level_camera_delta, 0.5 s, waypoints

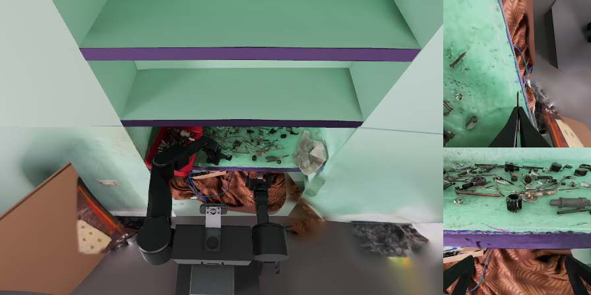R 203 1245 608, 1 34 94, 100 0 -1, 99. L -37 1242 685, 12 99 -4, -23 -1 -97, 2. Camera 1258, 0 84 54, 100 0 0

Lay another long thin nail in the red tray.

R500500500500500500501 L491478508502499499498
